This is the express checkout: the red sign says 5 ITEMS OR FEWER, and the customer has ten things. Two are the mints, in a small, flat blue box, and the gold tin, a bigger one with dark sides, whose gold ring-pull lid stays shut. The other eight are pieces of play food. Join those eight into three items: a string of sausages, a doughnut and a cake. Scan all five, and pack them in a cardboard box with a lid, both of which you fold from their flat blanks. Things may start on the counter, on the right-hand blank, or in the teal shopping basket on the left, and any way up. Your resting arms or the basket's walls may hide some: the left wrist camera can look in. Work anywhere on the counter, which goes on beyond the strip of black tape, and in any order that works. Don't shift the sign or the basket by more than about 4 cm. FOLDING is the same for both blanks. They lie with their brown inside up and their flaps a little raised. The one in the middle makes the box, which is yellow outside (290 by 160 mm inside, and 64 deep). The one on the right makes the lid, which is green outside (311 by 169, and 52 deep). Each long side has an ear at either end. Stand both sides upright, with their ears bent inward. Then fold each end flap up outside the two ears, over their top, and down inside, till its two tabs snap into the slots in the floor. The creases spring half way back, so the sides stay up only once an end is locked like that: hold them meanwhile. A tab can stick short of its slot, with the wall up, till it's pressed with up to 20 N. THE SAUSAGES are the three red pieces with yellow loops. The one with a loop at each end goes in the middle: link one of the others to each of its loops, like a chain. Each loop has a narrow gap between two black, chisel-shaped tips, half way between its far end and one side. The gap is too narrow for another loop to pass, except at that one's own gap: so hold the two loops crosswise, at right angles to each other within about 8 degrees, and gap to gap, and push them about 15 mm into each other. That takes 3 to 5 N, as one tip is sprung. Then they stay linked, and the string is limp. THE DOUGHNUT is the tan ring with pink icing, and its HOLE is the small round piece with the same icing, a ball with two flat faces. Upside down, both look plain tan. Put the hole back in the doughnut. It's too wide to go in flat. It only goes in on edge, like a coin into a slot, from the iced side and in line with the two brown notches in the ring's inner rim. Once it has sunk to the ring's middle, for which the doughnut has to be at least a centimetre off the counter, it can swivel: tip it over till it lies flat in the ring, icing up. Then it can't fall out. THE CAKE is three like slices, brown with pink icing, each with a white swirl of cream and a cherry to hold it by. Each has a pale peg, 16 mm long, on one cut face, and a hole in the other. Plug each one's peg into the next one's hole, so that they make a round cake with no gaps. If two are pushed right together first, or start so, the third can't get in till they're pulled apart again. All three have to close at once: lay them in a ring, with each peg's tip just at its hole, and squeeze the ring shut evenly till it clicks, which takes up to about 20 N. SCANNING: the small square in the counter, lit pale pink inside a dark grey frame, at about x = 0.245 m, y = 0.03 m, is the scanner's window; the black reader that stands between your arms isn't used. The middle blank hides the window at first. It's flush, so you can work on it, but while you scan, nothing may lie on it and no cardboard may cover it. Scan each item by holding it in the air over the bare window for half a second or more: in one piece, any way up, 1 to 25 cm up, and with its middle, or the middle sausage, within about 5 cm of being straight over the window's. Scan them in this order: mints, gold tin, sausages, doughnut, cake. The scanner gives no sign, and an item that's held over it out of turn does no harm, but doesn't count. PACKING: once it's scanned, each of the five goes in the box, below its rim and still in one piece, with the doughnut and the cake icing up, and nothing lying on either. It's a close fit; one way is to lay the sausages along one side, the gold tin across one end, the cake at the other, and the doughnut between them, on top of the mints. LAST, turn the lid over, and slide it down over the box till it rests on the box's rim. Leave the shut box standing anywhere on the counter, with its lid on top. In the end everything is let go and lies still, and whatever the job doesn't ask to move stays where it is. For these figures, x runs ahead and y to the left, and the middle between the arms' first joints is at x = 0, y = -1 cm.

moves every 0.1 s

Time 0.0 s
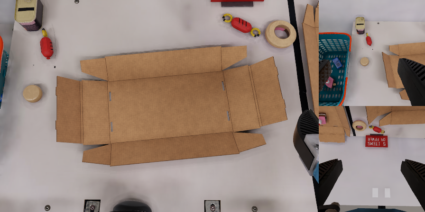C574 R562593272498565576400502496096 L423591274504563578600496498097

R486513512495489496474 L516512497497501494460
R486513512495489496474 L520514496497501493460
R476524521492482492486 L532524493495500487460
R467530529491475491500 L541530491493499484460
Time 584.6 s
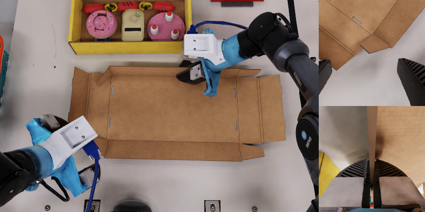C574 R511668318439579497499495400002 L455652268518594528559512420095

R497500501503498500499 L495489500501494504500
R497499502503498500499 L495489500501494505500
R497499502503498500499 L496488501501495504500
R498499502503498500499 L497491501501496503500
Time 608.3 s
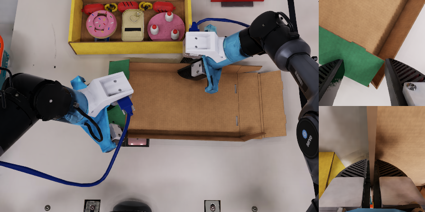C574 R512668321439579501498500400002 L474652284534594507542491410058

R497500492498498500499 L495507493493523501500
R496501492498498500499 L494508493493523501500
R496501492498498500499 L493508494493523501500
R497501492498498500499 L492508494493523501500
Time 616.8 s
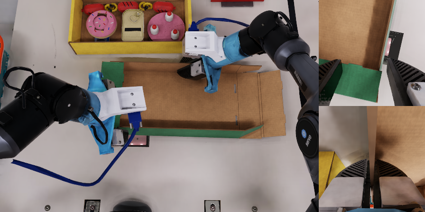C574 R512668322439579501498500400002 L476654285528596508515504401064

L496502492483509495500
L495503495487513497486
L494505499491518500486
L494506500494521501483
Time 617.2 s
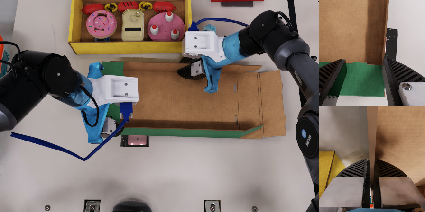C574 R512668322439579501499500400002 L475653287532595496501496400049

L494507498494522502490
L495508498499520501487
L495509498504518501492
L496509499507517500491
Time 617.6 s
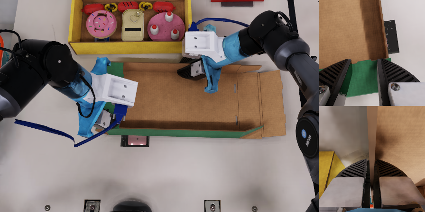C574 R512668321439579500499500400002 L474653289531595493479499402034

L495510498509517499494
L495509498507505499495
L494509498505492500500
L493509499504483500500
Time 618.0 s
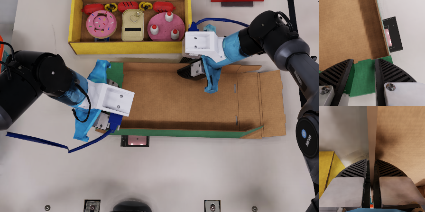C574 R512668321439579500499500400002 L473653289534594501476510403028

L493509499503478501500
L493509499503478501500
L493510498502477501500
L493510497501477502500
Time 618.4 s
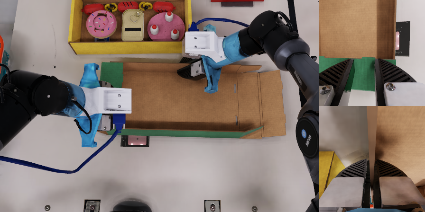C574 R512668321439579500499500400002 L473653290533593516501517401028

L493510496501477502500
L493510496500477502500
L493511495500477502500
L493511494499477502500
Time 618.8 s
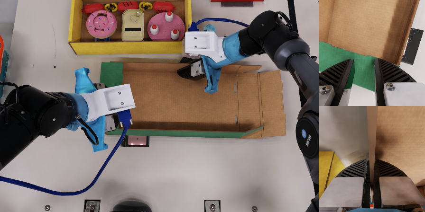C574 R512668321439579500499500400002 L472653291528592528526521406028

L493511494499477503500
L492511494499477503500
L492511494498476503500
L491511493498476503505
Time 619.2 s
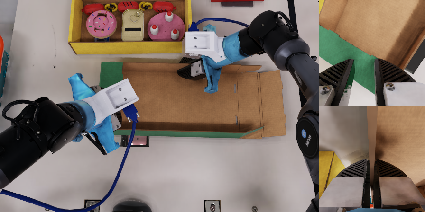C574 R512668321439579500499500400002 L472652291519591537548524416028

L490511493497476503505
L489512493495475502507
L488512493493475501505
L488512493492475501508
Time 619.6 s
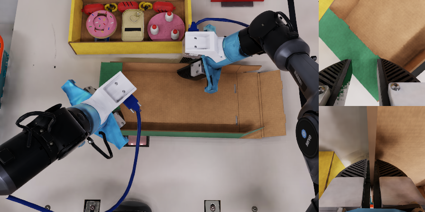C574 R512668321439579500499500400002 L470652292511591541569523431036

L488512492491475501506
L487512492491476501511
L486512493491476500509
L484512493491476499517
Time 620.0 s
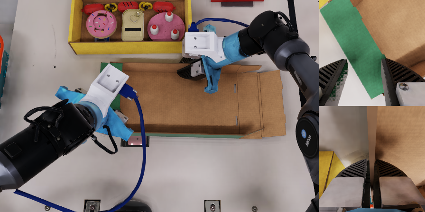C574 R512668321439579500499500400002 L468653292504593537584517449050

L483510495491475499513
L487508495489481494506
L491509495488487490500
L493510495487492487500
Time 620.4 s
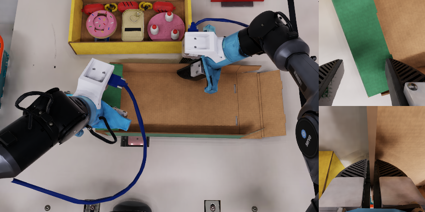C574 R512668321439579500499500400002 L466655292507596529594504465059

L495510495488495485500
L496510495489496484500
L496509495489496484500
L496509495490496484500
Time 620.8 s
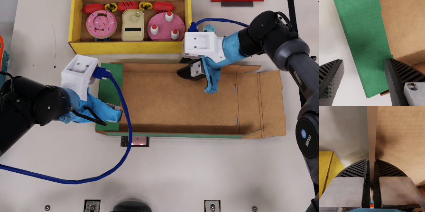C574 R512668321439579500499500400002 L465656291524595519594482472059

L497509494490496484500
L503508494491498488487
L508506494492499492487
L510506493492500495493
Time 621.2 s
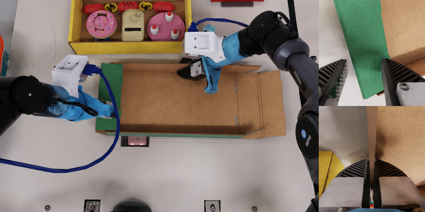C574 R512668321439579500499500400002 L467656291536592515592468476048

L507505494493500497500
L507505494493500497487
L508504494493499496487
L509504494493499495493
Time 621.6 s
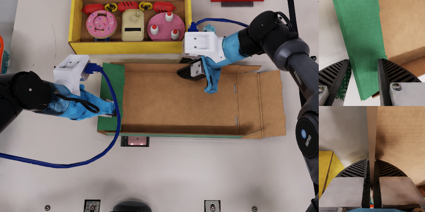C574 R512668321439579500499500400002 L468657291539591512591463480037

L510504494493499495500
L510503494494500495500
L508502494495500497500
L506501495496501498500
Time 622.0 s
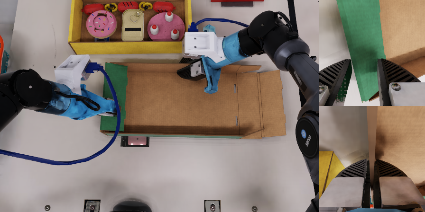C574 R512668321439579500499500400002 L470657291542590510590460482036

L505501495496501498500
L505501495496501499500
L505501495497501499500
L505501495497501499500
L505501495497501499500
L505501494496501499500
L505501494496501499500
L505501495497501499500
L505501495497501499500
L505501495497501499500
L505501494497501499500
L506503495497499504500
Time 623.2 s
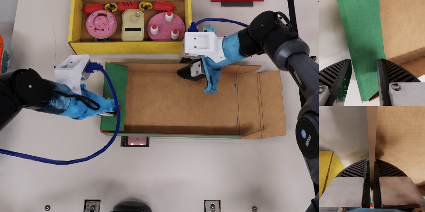C574 R512668321439579500499500400002 L470657291542590510590460483036

L507504495497497510500
L507505495497495515494
L506506495497493517494
L505507495497493517495
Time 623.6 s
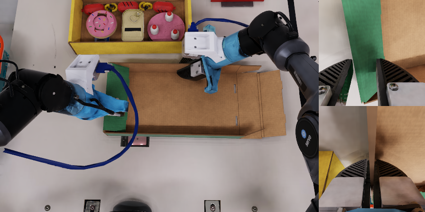C574 R512668321439579500499500400002 L471658291527596512596475487032

L504507495496493517500
L501510498495493515490
L500513500494494511491
L500514502495496508494
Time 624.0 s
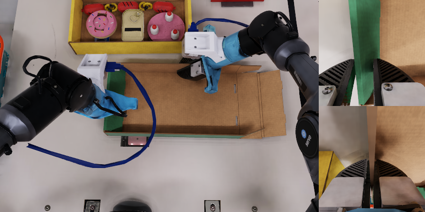C574 R512668321439579500499500400002 L470660292511599510599490495024

L501513502496498506500
L501511502497499506500
L500510502497499506500
L500510502497500506500
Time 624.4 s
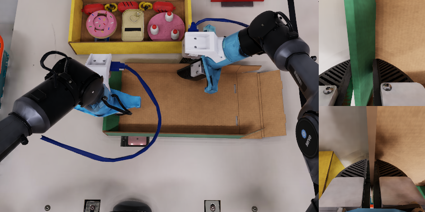C574 R512668321439579500499499400002 L470664293505600507600495497023

L499510503498500506500
L499508502498500505500
L498505501498500503500
L498502500
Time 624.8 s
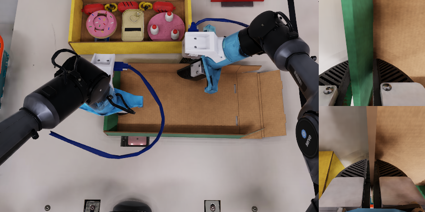C574 R512668321439579500499499400002 L470666294502600506600498496023

L499502500
L499502500
L499502500
L499501500
L499502500
hold
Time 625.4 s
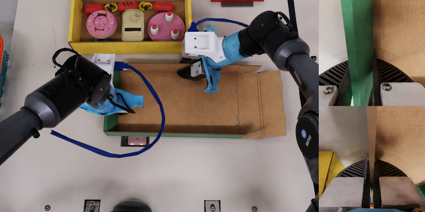C574 R512668321439579500499499400002 L470666294501600506600499496023

hold
hold
hold
hold
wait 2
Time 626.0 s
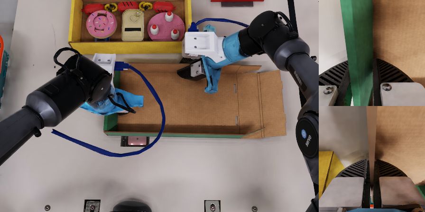C574 R512668321439579500499499400002 L470666294501600505600499496023

hold
R500499500500500500529 L497500500500499501486
R500498500500500500529 L494500500500499500486
R500498500500500500520 L495500500500500500482
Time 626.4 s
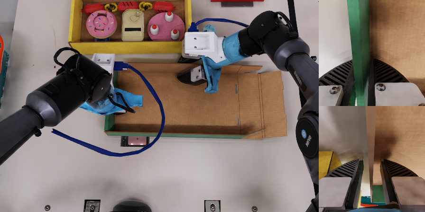C574 R512668321439579500499499400028 L469666294500600505600500497012

R500498500 L497499499500500500486
L499499499500500500491
L499499499500500500491
L499499499501500500491
L499499499
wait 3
R501483500502500501500
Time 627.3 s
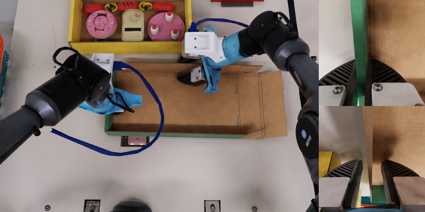C574 R512668321439579500499499400030 L469666294500600505600500497010

R502468500504501501500
R503457500505501502500
R501447502507502503500
R502445503507502503500
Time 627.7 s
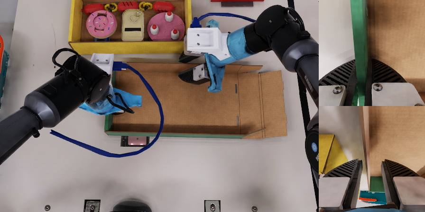C574 R512658319439579502500502400030 L469666294500600506600500497010

R503445505507502503500
R508459505503509500540 L488500494
R511473504500515497540 L476501490
R514484503497520496540 L468501487499499500491
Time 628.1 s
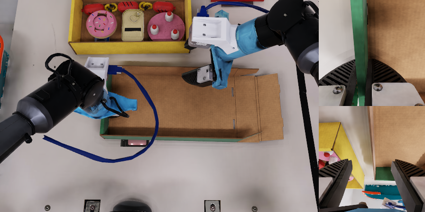C574 R515649318441581507491502400070 L465666291500600506600500497010

R515490503496522495532 L465500488
R514491504497523495520 L465500488
R513490505498523495507 L466500487
R513490505498523495500 L478500492
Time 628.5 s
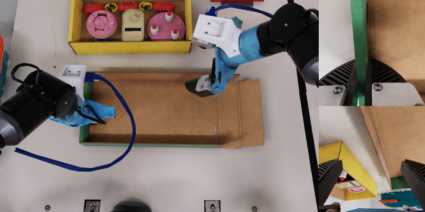C574 R520649316451586513469496405095 L454666287499600506600501498010

R513490505499523495500 L489500496
R514490505499524495500 L497499499
R514489505500524496500
R514489505500524497500
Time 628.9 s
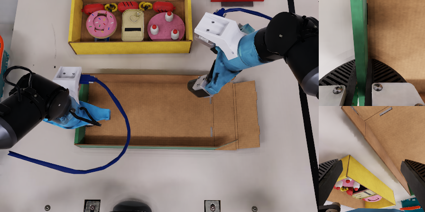C574 R525649314462591518446494416095 L452666286499600506600501498010

R513489505501524497500
R513489505501524497500
R513489505502524497500
R509493506503518498500
